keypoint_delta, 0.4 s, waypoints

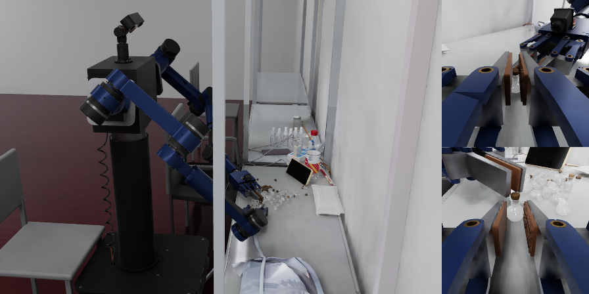R 152 844 1633, 28 21 94, 96 -1 -29, 16. L 149 817 1658, 44 14 -89, -90 1 -44, 6. Camera 858, 0 34 94, 100 0 0

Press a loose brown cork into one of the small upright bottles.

R500500500505500499495500501 L501504500503500502495500498
